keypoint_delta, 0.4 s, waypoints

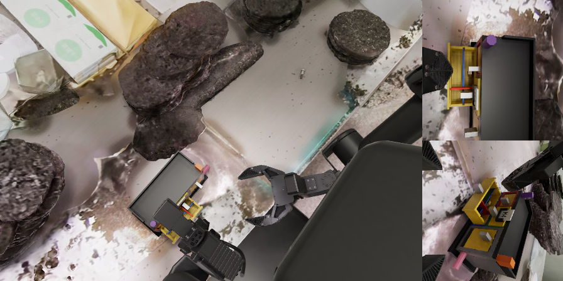R 70 866 119, -88 45 -12, -14 0 99, 108. L -65 829 38, -30 92 24, 62 0 78, 0. Camera 946, 0 95 31, 100 0 0

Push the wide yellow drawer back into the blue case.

R501494514498501506500500497 L535541483503502499503502499
